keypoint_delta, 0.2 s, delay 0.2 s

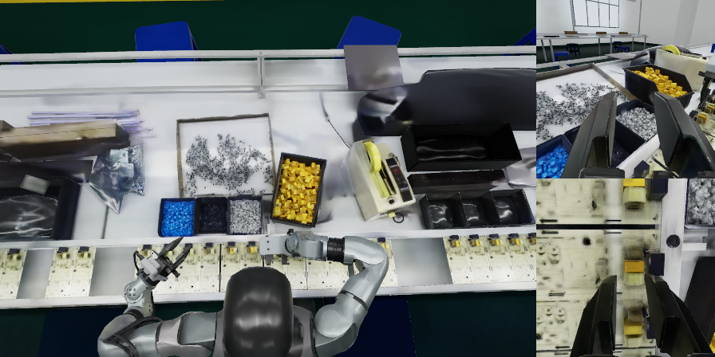R 44 983 127, -34 94 1, -2 -2 100, 21. L -219 871 126, 69 -12 71, 72 -1 -70, 28. Camera 1079, 1 94 34, 100 -1 0

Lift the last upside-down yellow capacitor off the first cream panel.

R493497495500500495499500504 L500500500503500497496500503
